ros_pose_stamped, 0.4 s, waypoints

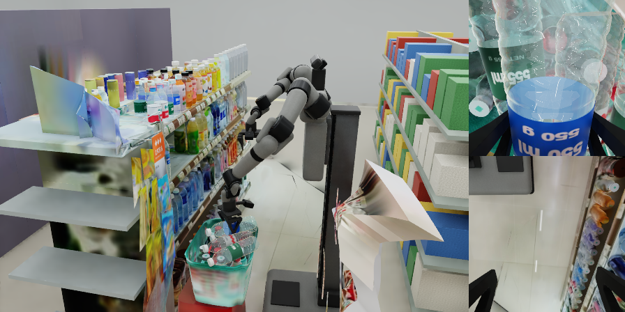R 294 -179 82, -3 1 -100, 100 0 -3, 89. L 330 323 -111, -4 -3 -100, -57 82 0, 60. Camera 97 1851 779, 13 -93 -34, -99 -14 0
right_pose: {position: {x: 0.2936, y: -0.1788, z: 0.0821}, orientation: {x: -0.708, y: -0.706, z: 0.009, w: 0.015}}
right_gripper: {position: 0.0893}
left_pose: {position: {x: 0.3296, y: 0.3231, z: -0.1110}, orientation: {x: 0.300, y: -0.954, z: 0.008, w: 0.024}}
left_gripper: {position: 0.0605}

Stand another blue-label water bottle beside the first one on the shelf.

right_gripper: {position: 0.0891}
left_pose: {position: {x: 0.3276, y: 0.3246, z: -0.1045}, orientation: {x: 0.294, y: -0.955, z: 0.005, w: 0.023}}
left_gripper: {position: 0.0192}
